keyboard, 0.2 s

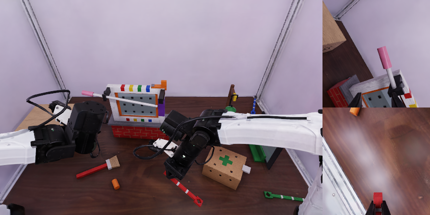R 21 542 319, -38 92 -2, 52 23 83, 9. L -240 393 474, -24 18 95, 48 -83 27, 38. Camera 663, -1 64 77, 100 1 0

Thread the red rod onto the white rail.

R> a18 r13 w3 i1 q2 j5 x9 L> d3 f1 s4 k1 e2 j5
